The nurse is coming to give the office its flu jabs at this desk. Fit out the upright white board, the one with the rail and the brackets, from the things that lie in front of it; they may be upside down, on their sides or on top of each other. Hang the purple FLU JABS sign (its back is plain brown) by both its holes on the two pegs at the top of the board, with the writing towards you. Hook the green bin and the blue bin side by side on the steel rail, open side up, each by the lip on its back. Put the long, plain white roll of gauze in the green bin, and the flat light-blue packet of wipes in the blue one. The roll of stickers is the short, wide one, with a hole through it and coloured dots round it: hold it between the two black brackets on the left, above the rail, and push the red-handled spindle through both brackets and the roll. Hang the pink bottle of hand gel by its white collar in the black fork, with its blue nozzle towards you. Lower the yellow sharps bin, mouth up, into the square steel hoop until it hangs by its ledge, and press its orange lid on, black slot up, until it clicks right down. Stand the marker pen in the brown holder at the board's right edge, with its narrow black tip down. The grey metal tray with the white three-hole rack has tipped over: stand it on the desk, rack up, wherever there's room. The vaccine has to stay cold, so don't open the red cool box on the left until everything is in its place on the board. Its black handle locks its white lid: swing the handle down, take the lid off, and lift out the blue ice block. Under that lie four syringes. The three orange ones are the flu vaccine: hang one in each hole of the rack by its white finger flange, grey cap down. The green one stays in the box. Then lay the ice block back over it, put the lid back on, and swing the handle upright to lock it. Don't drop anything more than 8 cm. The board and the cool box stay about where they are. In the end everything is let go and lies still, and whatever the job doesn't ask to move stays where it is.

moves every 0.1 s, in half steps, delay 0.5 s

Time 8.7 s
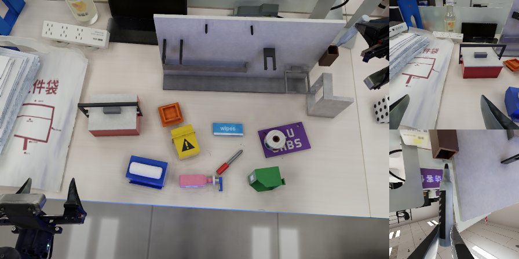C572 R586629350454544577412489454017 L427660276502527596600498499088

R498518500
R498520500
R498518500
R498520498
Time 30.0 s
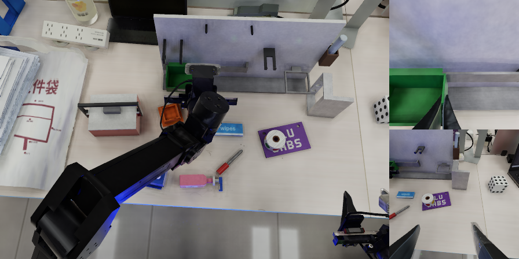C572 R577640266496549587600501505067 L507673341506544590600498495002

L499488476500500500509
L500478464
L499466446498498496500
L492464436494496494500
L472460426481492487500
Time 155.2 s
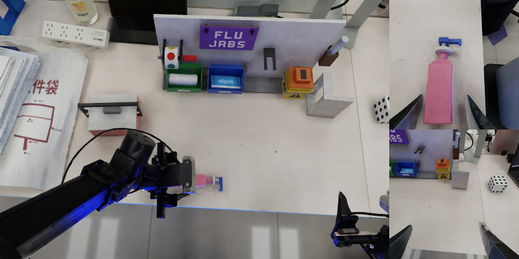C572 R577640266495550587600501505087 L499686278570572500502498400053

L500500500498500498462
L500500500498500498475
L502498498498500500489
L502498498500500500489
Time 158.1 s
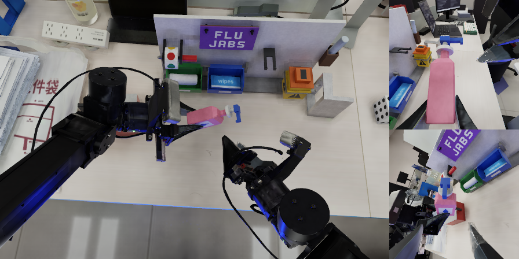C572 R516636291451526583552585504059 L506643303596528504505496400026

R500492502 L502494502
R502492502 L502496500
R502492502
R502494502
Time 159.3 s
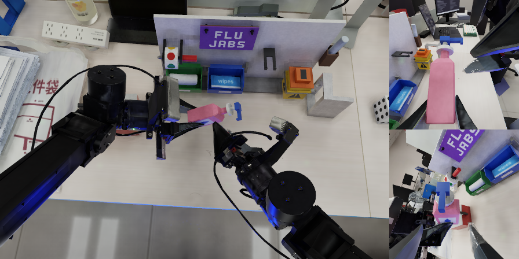C572 R514636296450524584549587505059 L506642303596527504505498400026

R480510533498498500500
R480510535
R480510533
R485508523
R491506515
R494502506
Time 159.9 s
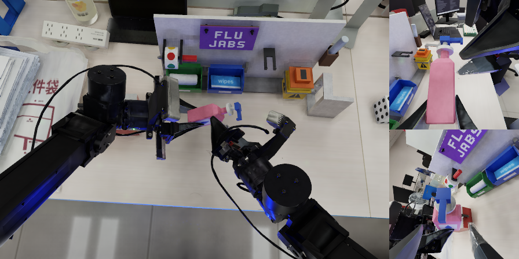C572 R511636300451524584549587504059 L506642303596527504505498400026

R496502502
hold
hold
R500502500500500500469
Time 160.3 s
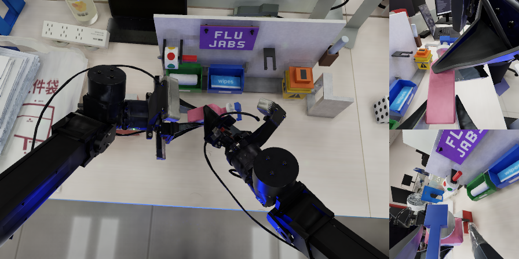C572 R509638305450524583549587504059 L506642303596527504505498400026

R500502500500500500469
R500502500500500500481
R500502500500500500489
R500500500500500500489
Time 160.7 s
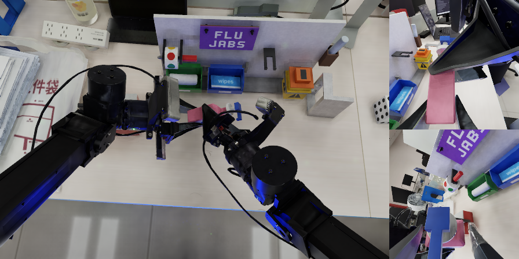C572 R509638305450524583549587504059 L506642303596527504505498400026

R500500500500500500489
hold
hold
hold
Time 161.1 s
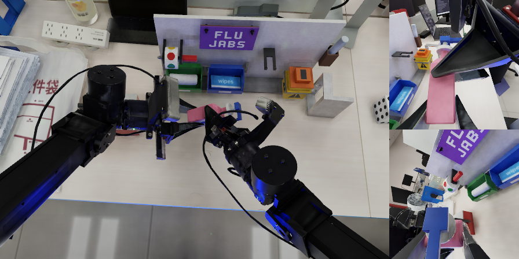C572 R509638305450524583549587504040 L506642303596527504505498400026

hold
L498500500500500500516
L498500500500500500516
L490498501500500500511
L482496499
R504502500500500496490 L462492498
R508504502502502494490 L448490495
R535518510506506472490 L427488492496490506500
R559532519509512453490 L413488487494482508500
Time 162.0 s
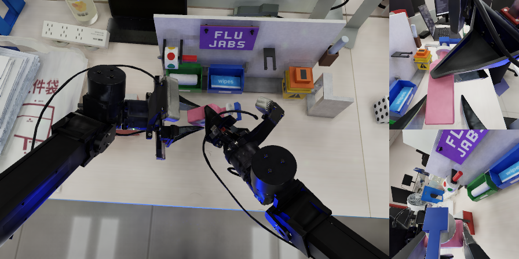C572 R509638305450524583549587504040 L506642303596526503504498400040

R592554529510518425490 L394488474493466514500
R608564534509518407490 L382496467489452519500
R613570543504514400490 L375502457485436523500
R611572550498510400490 L373510453483424523500
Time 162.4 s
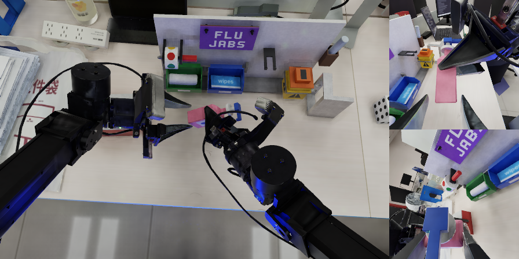C572 R510639306452526584554584505040 L497639303596527506507498400040

R590554559493506418490 L373518449481416519500
R570534566494502434490 L371522447481410515500
R544516568495500456490 L369524446483406511500
R528510562496500472490 L366524444486404509500
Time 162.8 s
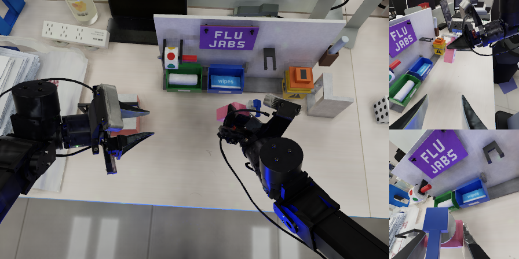C572 R528651312477540589588548501040 L476635296588536530534497406040

R515502551499500486490 L381524449488414505500
R508500542500500492490 L393522454490424503500
R504498526 L426518468492448502500
R501498514 L453516481494466502500
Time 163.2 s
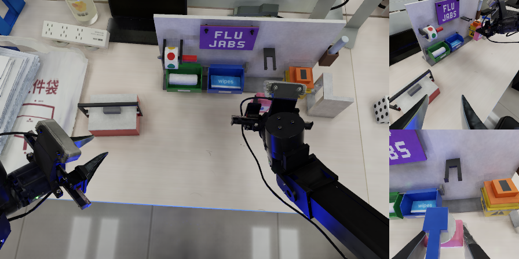C572 R542660324498549587600507499040 L453636285557547567577497437040

R500498506 L476514493494484500500
L486510499496490500500
L494508500
L492508500
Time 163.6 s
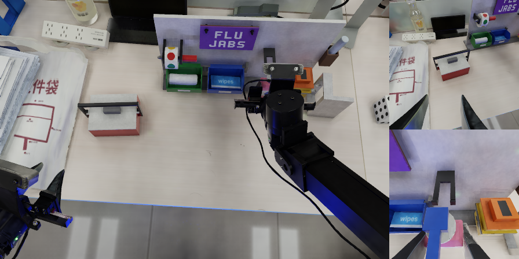C572 R544661333501549587600501499040 L435637276521549584597498477040

L492506500
L494506500
L494506500
L496504500
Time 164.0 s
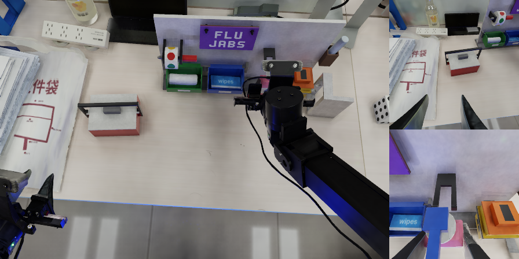C572 R544661333500549587600501499040 L433638275516550585598497483040

hold
hold
hold
hold
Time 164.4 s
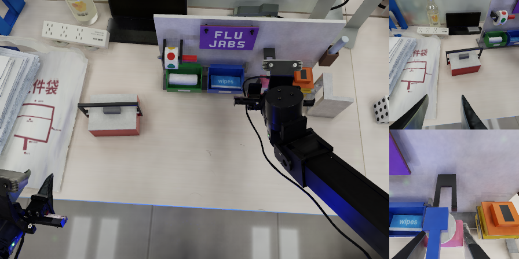C572 R544660333500549587600501499040 L432638275515551585599498484040

R502502504
R503502510498502500490
R501502514
R501500514
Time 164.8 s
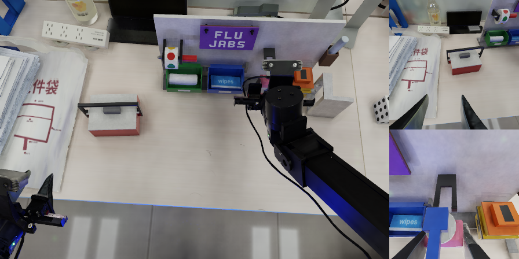C572 R544660334500549587600501499040 L432639275514551585599498485040

R501502514
R501500514
R501500514
R499500512
R499500512
R497502514
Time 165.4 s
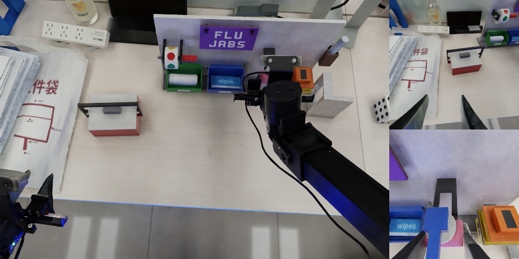C572 R544661336501550587600500498040 L432639275514551585599498485040

R497500514
R499502514
R499500514
R499500512
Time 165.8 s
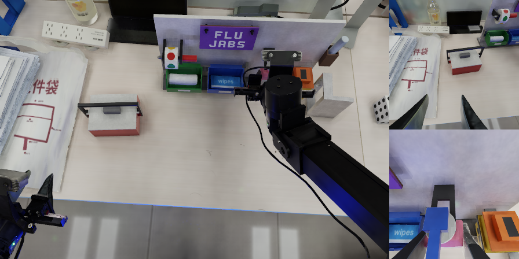C572 R544660339502550587600501498040 L432639275514551585599498485040

R498506506
R498512504
R496512502
R496506502
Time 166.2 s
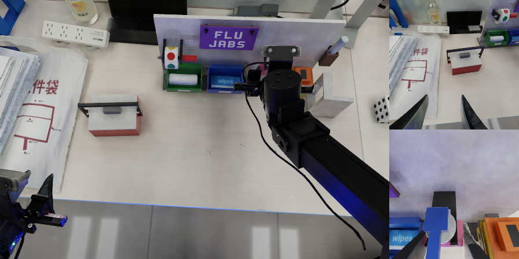C572 R544661342502550587600501498040 L432639275514551585599498485040

hold
hold
hold
R498500500500498500540
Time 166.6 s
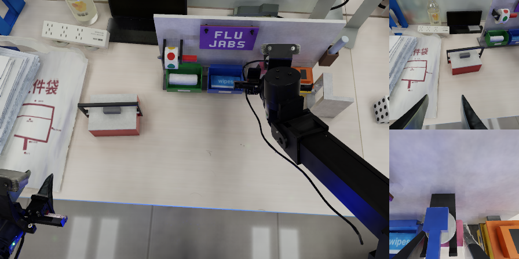C572 R544662343502551586600500498040 L432639275514551585599498485040

R498500498500498500540
R500502498500500500538
R500502498500500500519
R500502498498500500507
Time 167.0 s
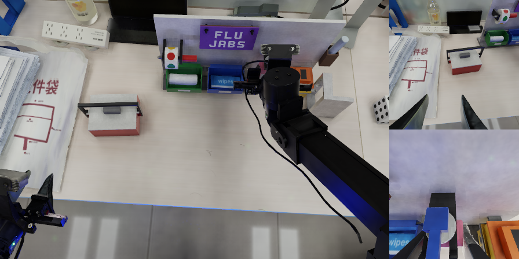C572 R544662343502550586600501498040 L432639275514551585599498485040

hold
hold
hold
R500496496
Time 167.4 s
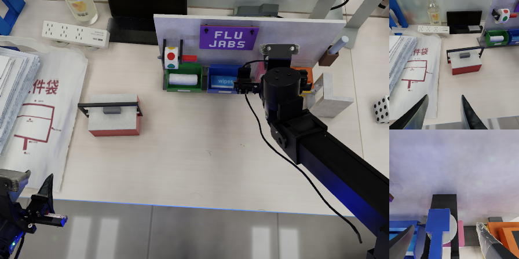C572 R544662343501550587600501498086 L432639275514551585599498485040

R500494492
R501486478
R500480466
R499472452
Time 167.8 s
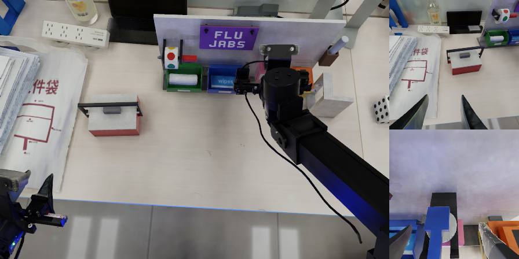C572 R544662343501550586600500498087 L432639275514551585599498485040

R503468442498502498500
R524466430490504497500
R542466423482504495500
R573478420470506496500
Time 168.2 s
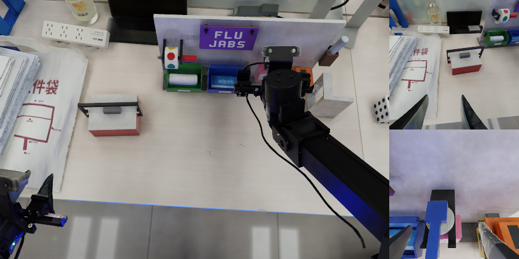C572 R544661340501551586600500499087 L432639275514551585599498485040

R596492420462506496500
R612514431454506499500
R613522443452504501500
R604534462458504504500
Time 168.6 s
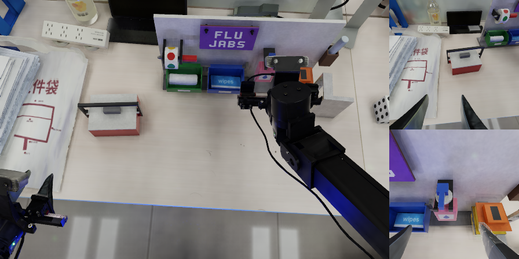C572 R547653328502554584600499499087 L432639275514551585599498485040

R591544473462504508500
R566554494470502508500
R546560505476500507500
R525552515486498505500
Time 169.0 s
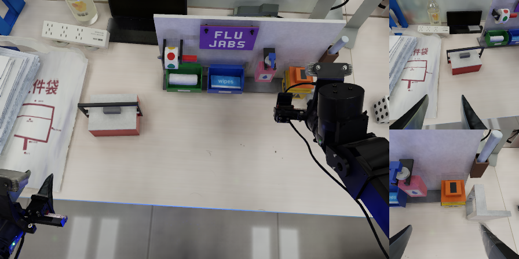C572 R568652316506573568600498493087 L432639275514551585599498485040

R511544515492498502500
R505526514
R501514512
R498504508
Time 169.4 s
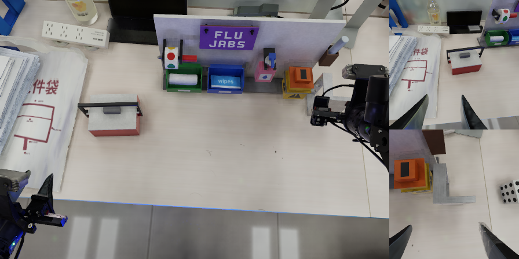C572 R583660314505585553599501489087 L432639275514551585599498485040

R500504504
hold
hold
hold
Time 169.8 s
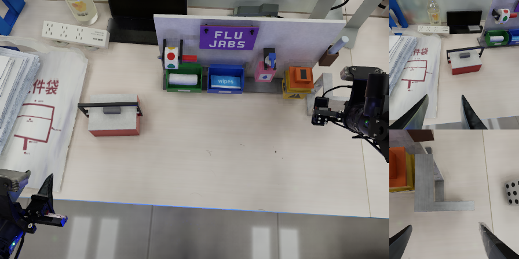C572 R584666316504587550599502490087 L432639275514551585599498485040

hold
hold
hold
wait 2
R500508506
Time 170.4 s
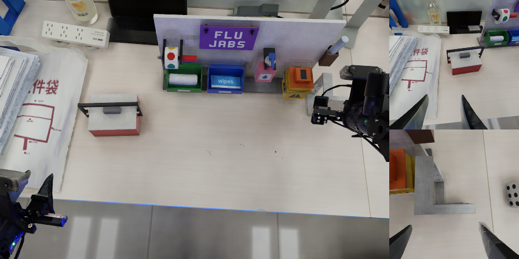C572 R584666317504587550600502490087 L432639275514551585599498485040

R501516512
R501530520
R501538524
R502540526
R502538526
R501528520
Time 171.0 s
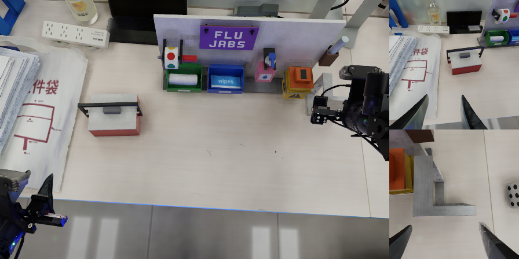C572 R585668318503587549600502490087 L432639275514551585599498485040

R501516514
R500504508
hold
hold
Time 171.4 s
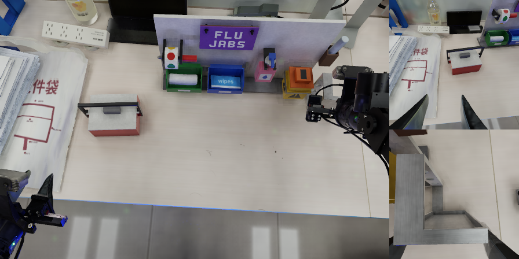C572 R585676322503587549600502490087 L432639275514551585599498485040

hold
R500500500502500500471
R500500500502500500471
R500500498500500500482
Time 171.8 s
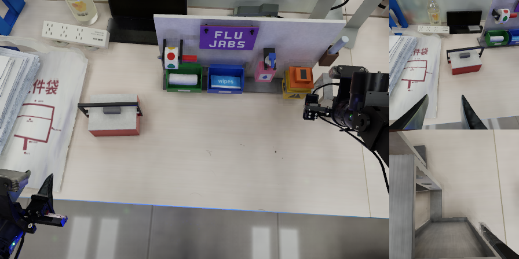C572 R585678324503587550600502490087 L432639275514551585599498485040

R500500496500500500489
R500500496500500500489
R500500496500500500489
hold
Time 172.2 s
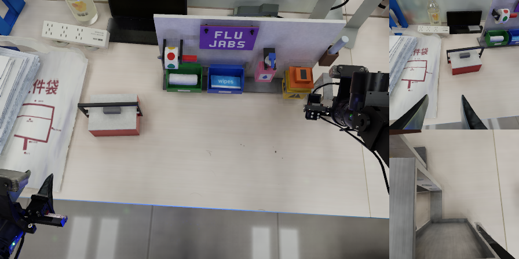C572 R585678324504586550600502490070 L432639275514551585599498485040

hold
hold
hold
R500492498 L512498505500506492482
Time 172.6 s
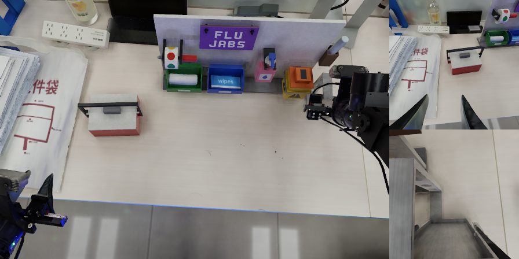C572 R585678324503586551600502490070 L432639275514551585599498485040

R500480498 L525498511499510484482
R506460492502498500490 L545492517496518468490
R513440489506496500490 L557486523495524456500
R514422469514488501490 L570480526491530448500
R511418447518480503490 L576476528489532445500
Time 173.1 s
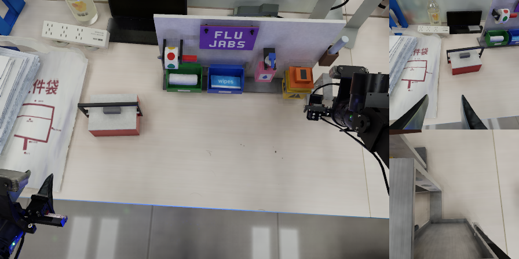C572 R585678323503586550600502491070 L432639275515552584599497484033

R480424427522468505490 L578476528485532445500
R451432423528460506490 L578476528483532447500
R414440433533454508490 L578480528481532453500
R395442446535452508490 L578482526481530457500
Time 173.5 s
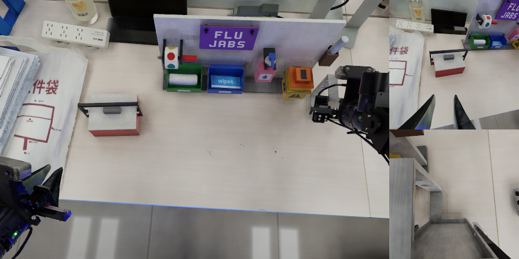C572 R587670319502586551600502493070 L441639279538550578592473473023

R378448461535452510490 L572488524484524467500
R372454467535456510490 L564492524486520473500
R366458478533458512490 L555496523491514481500
R365456484531460514490 L549500521495512486500
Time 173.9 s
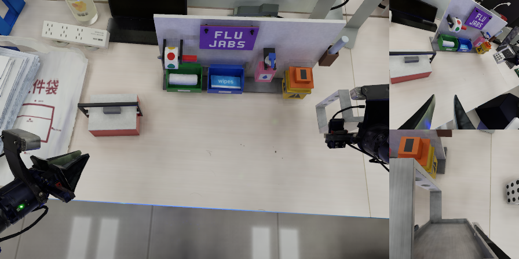C572 R581658302486578561599506514070 L454637286566542562572441463023

R363456492531464514490 L543500520500508492500
R362456496531466516490 L539504520502504494500
R364456506529468516490 L531504518
R365456514527470516490 L525502517
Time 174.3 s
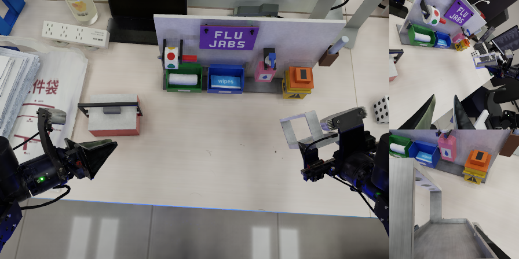C572 R557651293463565566590507543070 L466637291580536548555425463023

R365456520525472517490 L515502509
R363448526527474516490 L508500508
R380452531525480517490 L504496504
R396456530521484515490 L502496502
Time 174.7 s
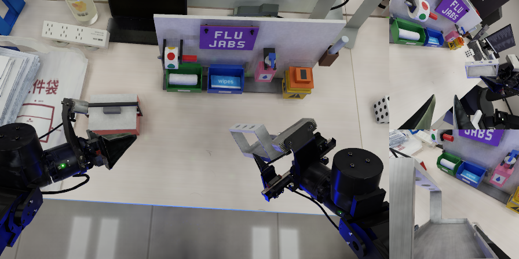C572 R531647289442552563576506565070 L474639294583533545551423462023

R433464524515492511490 L500494500
R459468518513496509490 L500494500
R481474513508500508490 L500496500
R489478511508500506490 L500496500
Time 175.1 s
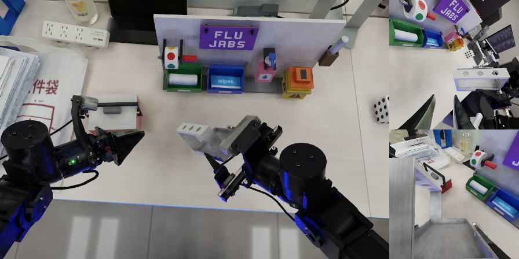C572 R507643291428541556562503578070 L476640296583533545551423462023

R492478508506500506490
R492478508506500506490
R492478508506500506490
R494480508506500506490
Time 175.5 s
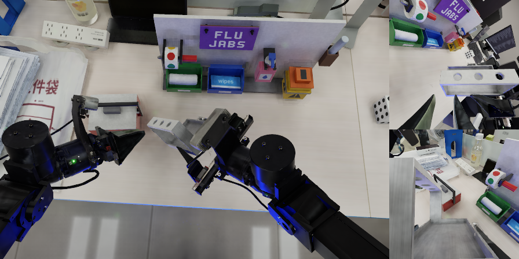C572 R498642294424537554559501581070 L476640296583533545551423462023

R494484506504500506490
R496490502
R498496500
hold
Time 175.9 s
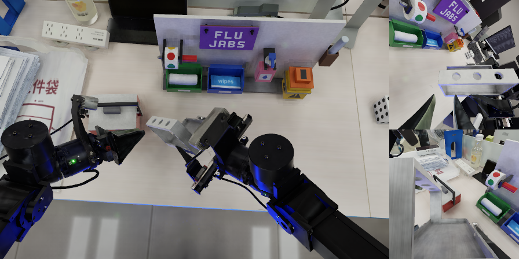C572 R498641294424536554559501581070 L476639296583533545551423462023

hold
hold
hold
L508502504
